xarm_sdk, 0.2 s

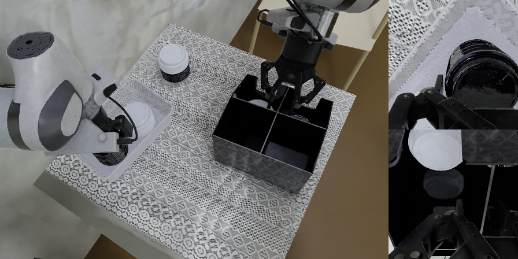R 449 -94 105, -62 19 -76, -30 -96 0, 44. L 350 305 45, -1 0 -100, -17 99 0, 88. Camera 72 -9 713, 45 14 -88, 15 -99 -8
right.set_servo_cartesian([449.2, -94.2, 105.4, 179.9, 40.1, -17.3])
right.set_gripper_position(423)
left.set_servo_cartesian([350.1, 304.8, 44.8, -180.0, -0.4, -170.1])
left.set_gripper_position(850)

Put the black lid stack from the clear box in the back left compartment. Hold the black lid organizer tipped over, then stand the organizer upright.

right.set_servo_cartesian([450.4, -95.1, 104.4, 179.9, 40.3, -17.3])
right.set_gripper_position(421)
left.set_servo_cartesian([349.0, 306.6, 46.7, -180.0, -0.2, -170.0])
